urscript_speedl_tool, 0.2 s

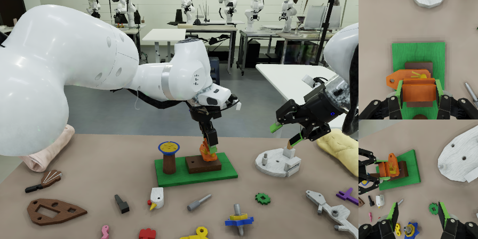R 294 360 613, -51 80 32, 84 54 -1, 70. L 104 445 691, 26 97 5, 18 0 -98, 53. Camera 541, 0 45 89, 100 0 0

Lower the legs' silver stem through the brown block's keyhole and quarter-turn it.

speedl(in_tool([0.000, 0.000, 0.000, 0.00, 0.00, 0.00]), a=5) # right
rq_move(50) # right
speedl(in_tool([-0.004, -0.001, 0.012, 0.00, 0.00, 0.00]), a=5) # left
rq_move(217) # left
